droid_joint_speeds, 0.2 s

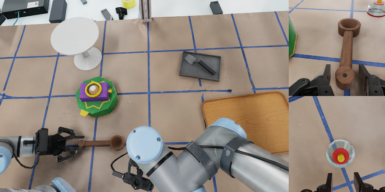R joints 130 -89 125 -127 -91 240, 247 1 99, 0 0 -100, 33 94 0, 35. L joints -41 -97 -148 -72 50 149, 319 280 27, 12 -84 -52, -99 -14 0, 46. Camera 180 -19 796, 41 4 -91, -2 -100 -5

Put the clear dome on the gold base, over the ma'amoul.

[0.07, 0.03, 0.06, -0.09, 0.00, 0.06, 0.59, 0.00, 0.00, 0.00, 0.00, 0.00, 0.00, 0.47]
